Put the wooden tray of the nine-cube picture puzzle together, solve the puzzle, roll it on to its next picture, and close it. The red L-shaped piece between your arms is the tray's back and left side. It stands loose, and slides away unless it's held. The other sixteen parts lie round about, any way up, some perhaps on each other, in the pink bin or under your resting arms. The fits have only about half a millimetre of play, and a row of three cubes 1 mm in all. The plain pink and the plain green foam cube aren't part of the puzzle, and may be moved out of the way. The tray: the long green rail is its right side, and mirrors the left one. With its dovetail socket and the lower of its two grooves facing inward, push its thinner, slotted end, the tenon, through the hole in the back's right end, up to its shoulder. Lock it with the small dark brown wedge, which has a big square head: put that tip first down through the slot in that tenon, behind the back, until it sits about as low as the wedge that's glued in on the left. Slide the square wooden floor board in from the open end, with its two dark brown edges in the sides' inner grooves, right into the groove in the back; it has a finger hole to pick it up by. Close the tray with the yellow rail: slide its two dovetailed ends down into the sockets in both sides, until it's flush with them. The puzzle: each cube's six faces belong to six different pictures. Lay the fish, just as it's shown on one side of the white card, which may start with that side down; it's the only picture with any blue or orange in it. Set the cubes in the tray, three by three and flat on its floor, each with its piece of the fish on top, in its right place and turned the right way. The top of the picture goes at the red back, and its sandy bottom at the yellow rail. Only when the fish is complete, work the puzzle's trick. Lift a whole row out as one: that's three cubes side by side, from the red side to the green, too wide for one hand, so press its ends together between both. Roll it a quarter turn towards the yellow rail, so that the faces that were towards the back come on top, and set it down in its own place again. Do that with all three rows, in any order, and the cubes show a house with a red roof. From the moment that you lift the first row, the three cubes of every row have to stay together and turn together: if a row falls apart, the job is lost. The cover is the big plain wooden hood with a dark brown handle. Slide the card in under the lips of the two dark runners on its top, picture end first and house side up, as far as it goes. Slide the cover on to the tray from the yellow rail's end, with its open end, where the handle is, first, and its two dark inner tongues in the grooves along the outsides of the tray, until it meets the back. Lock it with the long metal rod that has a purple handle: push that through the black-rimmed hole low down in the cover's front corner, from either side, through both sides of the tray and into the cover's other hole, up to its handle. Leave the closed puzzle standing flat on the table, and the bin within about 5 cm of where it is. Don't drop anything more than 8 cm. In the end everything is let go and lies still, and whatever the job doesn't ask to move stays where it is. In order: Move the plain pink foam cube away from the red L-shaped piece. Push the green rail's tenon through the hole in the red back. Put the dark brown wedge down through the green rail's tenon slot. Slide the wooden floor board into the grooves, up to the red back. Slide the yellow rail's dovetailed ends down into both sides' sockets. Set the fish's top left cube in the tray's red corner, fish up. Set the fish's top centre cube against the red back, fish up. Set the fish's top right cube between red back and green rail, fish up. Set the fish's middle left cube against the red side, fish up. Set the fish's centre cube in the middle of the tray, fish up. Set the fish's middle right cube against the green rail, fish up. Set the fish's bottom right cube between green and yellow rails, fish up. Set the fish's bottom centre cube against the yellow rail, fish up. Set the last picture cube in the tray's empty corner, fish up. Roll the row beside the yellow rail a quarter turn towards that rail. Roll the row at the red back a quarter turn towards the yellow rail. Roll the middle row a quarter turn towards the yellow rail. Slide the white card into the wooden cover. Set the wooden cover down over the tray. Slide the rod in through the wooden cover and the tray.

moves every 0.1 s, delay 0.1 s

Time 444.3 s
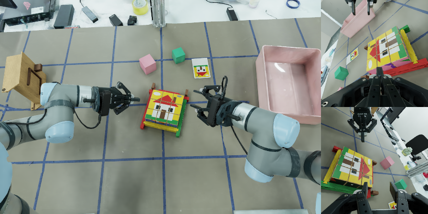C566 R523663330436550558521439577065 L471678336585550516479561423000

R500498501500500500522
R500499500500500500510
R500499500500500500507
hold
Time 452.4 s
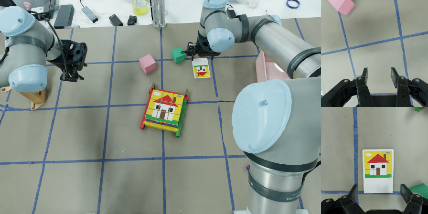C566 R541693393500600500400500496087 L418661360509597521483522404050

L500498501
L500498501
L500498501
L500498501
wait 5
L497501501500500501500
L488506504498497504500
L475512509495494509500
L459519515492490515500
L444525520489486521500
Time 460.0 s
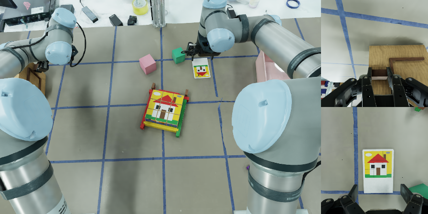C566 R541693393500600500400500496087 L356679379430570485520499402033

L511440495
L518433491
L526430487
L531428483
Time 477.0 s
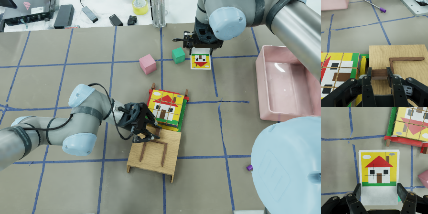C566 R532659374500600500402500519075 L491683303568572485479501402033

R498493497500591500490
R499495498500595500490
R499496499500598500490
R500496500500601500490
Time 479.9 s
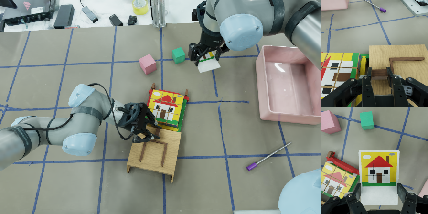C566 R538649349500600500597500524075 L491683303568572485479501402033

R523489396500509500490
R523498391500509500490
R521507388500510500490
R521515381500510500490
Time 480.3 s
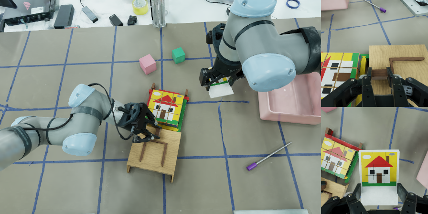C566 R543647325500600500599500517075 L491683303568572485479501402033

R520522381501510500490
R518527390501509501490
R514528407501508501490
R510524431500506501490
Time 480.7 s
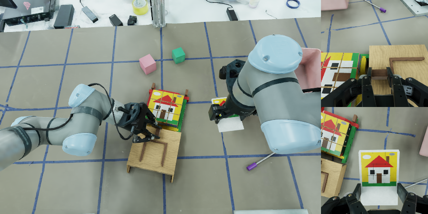C566 R548653295500600500600500508075 L491683303568572485479501402033

R506517455500504500490
R503510474
R502505487
R501502494
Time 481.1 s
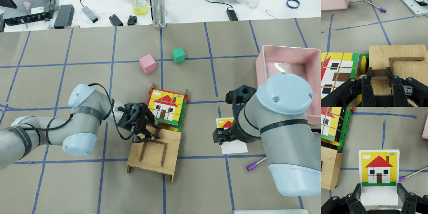C566 R549656287500600500600500505075 L491683303568572485479501402033

R501501498
R500500499
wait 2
R497500500
R489501501500501500490
R477504501500503500490
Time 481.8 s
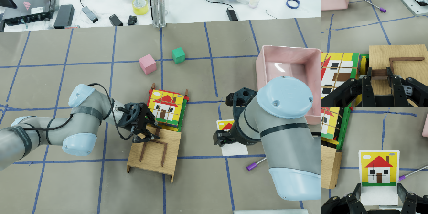C566 R549657286500600500600500505075 L491683303568572485479501402033

R461507502500505500490
R445510500500507500490
R429514497500508500490
R416518491500509500490
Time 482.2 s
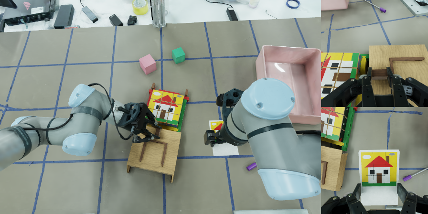C566 R539659286500600500600500500075 L491683303568572485479501402033

R405522484500510500490
R398525475500511500490
R394528465500511500490
R394530457500511501490
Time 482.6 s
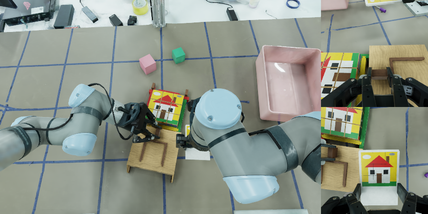C566 R516664283500600500600500492075 L491683303568572485479501402033

R399530450500511501490
R407530446500510500490
R419528447500509500490
R434524452500507500490
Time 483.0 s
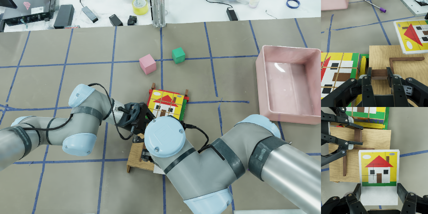C566 R492671271500600500599500483075 L491683303568572485479501402033

R452518463500505500490
R469512475500504500490
R482507485
R491503493
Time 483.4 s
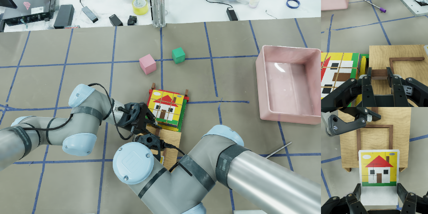C566 R482675262500600500598500479075 L491683303568572485479501402033

R496501497
R498500499
hold
hold
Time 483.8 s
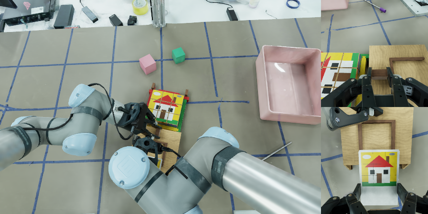C566 R480676261500600500598500478075 L491683303568572485479501402033

hold
R497512494
R494532482499500501490
R494543475
R495538477
R497527483
R499516489
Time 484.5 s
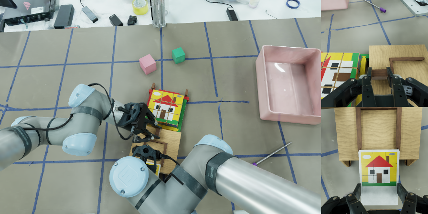C566 R479685256499600499598501478075 L491683303568572485479501402033

R500508494
R500504497
R501503498
R501502499
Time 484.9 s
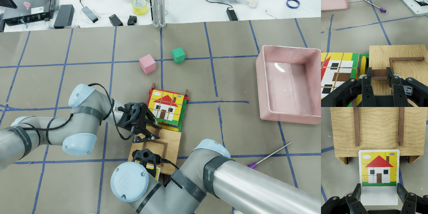C566 R479686256499600499598501478075 L491683303568572485479501402033

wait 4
R501501500499500501490
R501502502498500501490
R501502503
R501502505
R501501506
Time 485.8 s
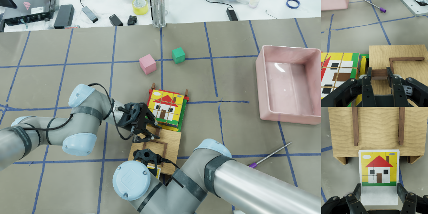C566 R479687256498600498598501478075 L491683303568572485479501402033

R501501506
R501500507
R501500508
R501500508
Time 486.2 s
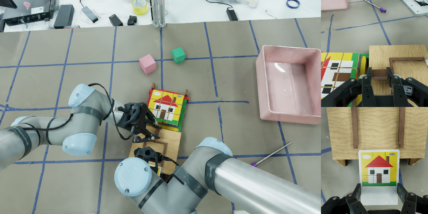C566 R479687257498600497598501478075 L491683303568572485479501402033

R501499508
R501499508
R501499508
R501499508
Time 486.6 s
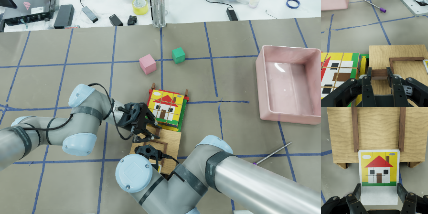C566 R480687259498600497598501478075 L491683303568572485479501402033

R501500509
R502500509
R502500509
R502499509
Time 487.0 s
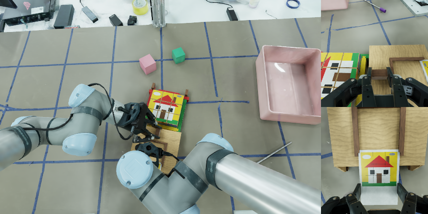C566 R480687261498600497598501478075 L491683303568572485479501402033

R501499508
R501499508
R501499507
R501499506
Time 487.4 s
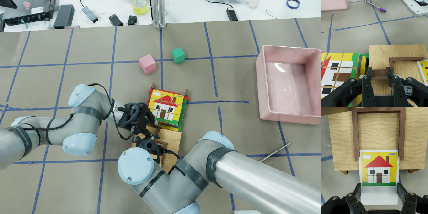C566 R480687262498600497598501478075 L491683303568572485479501402033

R501499506
R501499506
R501499506
R501500505
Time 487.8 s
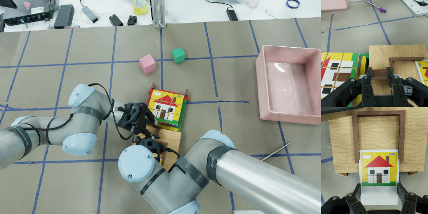C566 R481687263498600497598501478075 L491683303568572485479501402033

R501500505
R501500505
R501499505
R501499505
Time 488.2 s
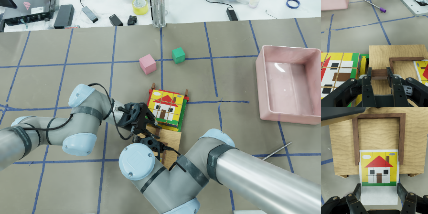C566 R481687264498600497598501478075 L491683303568572485479501402033

R501499505
R501499505
R500500505
R500500504
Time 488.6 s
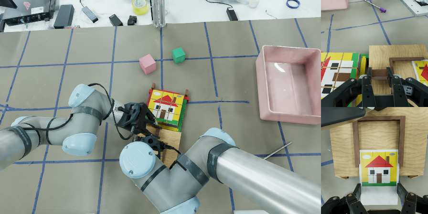C566 R481687265498600497598501478075 L491683303568572485479501402033

R500500503
R500499502
hold
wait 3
R500499501501500500514
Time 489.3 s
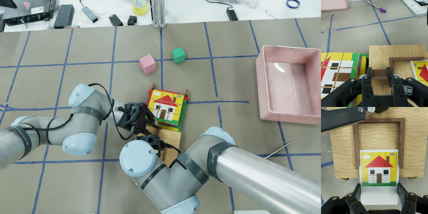C566 R481687266498600497598501478075 L491683303568572485479501402033

R500499501501500500512
R500500501501500500512
R500500500500500500512
R500500500500500500511
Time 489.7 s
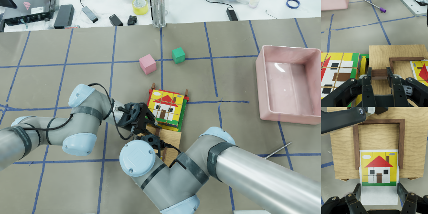C566 R481687266498600498598501478087 L491683303568572485479501402033

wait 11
R496499486
R491498461502499499500
R489497448503499499500
R491497454503499499500
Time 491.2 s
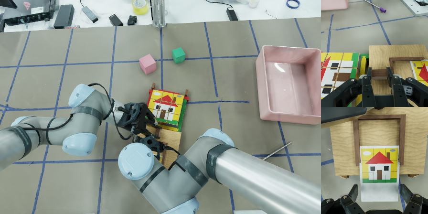C566 R480687259499600499598501478087 L491683303568572485479501402033

R494498467
R497499481
R499499491
R500499496
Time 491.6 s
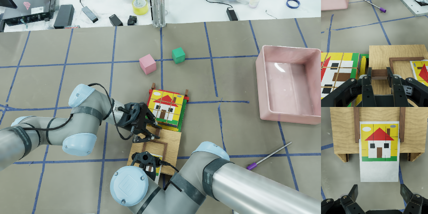C566 R478687253499600500598501479087 L491683303568572485479501402033

hold
hold
hold
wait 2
R500501501500500500460
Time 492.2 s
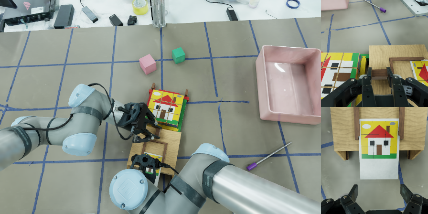C566 R478686253499600500598501479087 L491683303568572485479501402033

R500501501500500500460
R500501500500500500460
hold
R500501500500500500466
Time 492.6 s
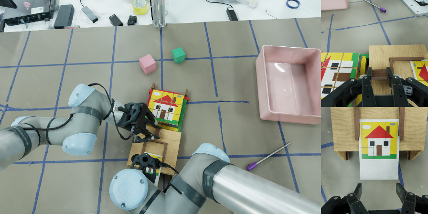C566 R478686253499600500598501479057 L491683303568572485479501402033

R500501500500500500482
R500500500499500500492
R500500500499500500492
hold
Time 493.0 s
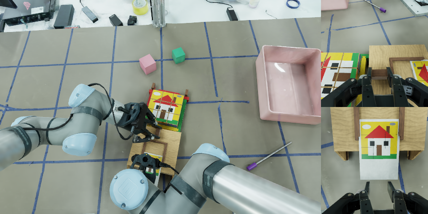C566 R478687253499600500598501479039 L491683303568572485479501402033

hold
hold
hold
hold
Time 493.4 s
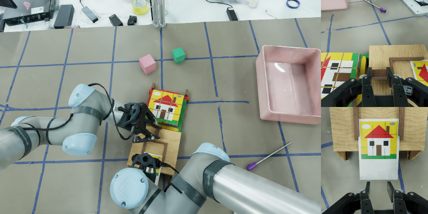C566 R479687253499600500598501479039 L491683303568572485479501402033

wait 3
R500500501
R501500502
R501500503
R501500503
R501500504
R501500504
R501500504
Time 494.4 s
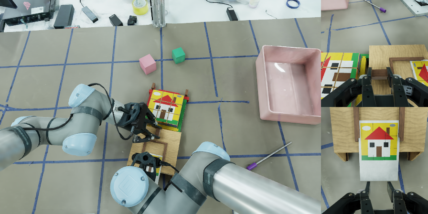C566 R479686254499600499598501479039 L491683303568572485479501402033

R501500504
R501501504
R501501504
R501500504
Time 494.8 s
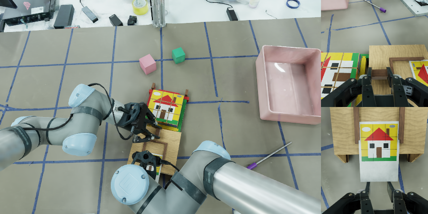C566 R479687255499600499598501479039 L491683303568572485479501402033

R501500504
R501500504
R501500504
R501500504
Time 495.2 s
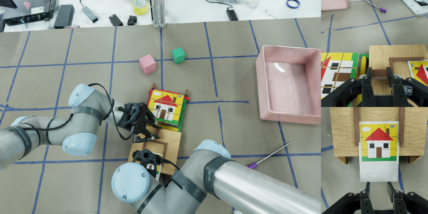C566 R479687256499600499598501479039 L491683303568572485479501402033

R501500505
R501500505
R501500505
R501500504
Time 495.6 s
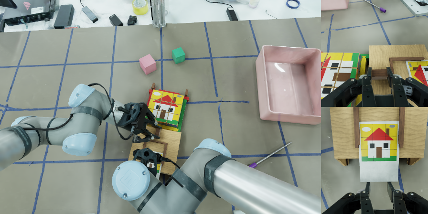C566 R479687257499600500598501479039 L491683303568572485479501402033

R501500504
R501500504
R501500504
R501500504
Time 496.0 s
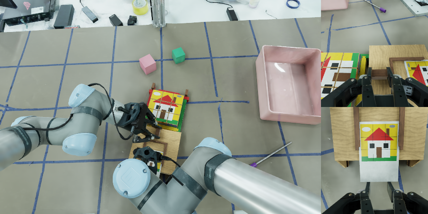C566 R479687258499600500598501479039 L491683303568572485479501402033

R501500504
R501500504
R501500504
R501500504
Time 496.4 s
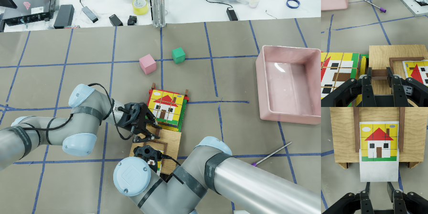C566 R480687259499600500598501479039 L491683303568572485479501402033

R501500504
R501500504
R501500504
R501500504
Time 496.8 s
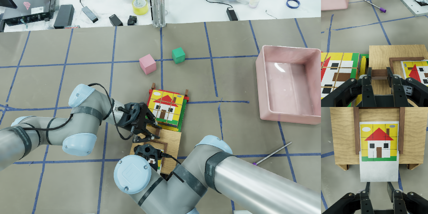C566 R480687260499600500598501479039 L491683303568572485479501402033

R501500504
R501500504
R501500504
R501500504
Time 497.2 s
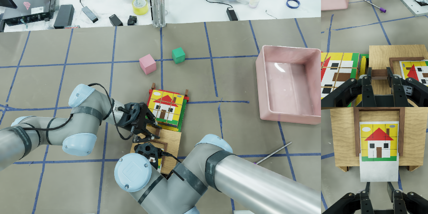C566 R480686261499600500598501479039 L491683303568572485479501402033

R501500503
R501501503
R501501504
R501501504
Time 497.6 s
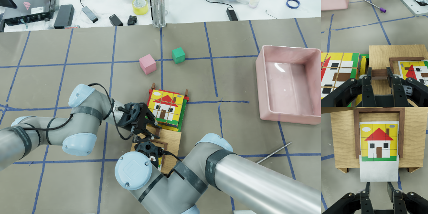C566 R480687261499600499598501479039 L491683303568572485479501402033

R501500504
R501500504
R501500504
R501500504
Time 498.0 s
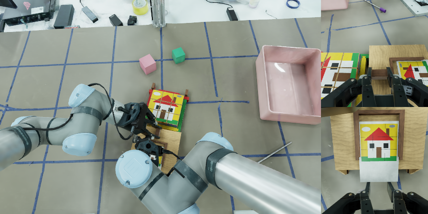C566 R481687262499600499598501479039 L491683303568572485479501402033

R501500504
R501500504
R500500504
R500500504
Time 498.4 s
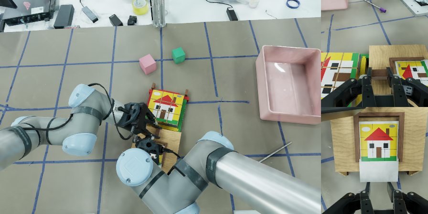C566 R481687263499600500598501479039 L491683303568572485479501402033

R501500504
R501500504
R501500504
R501500504
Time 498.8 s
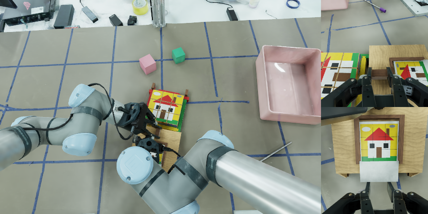C566 R481687264499600500598501479039 L491683303568572485479501402033

R501500504
R501500503
R501500503
R501500503
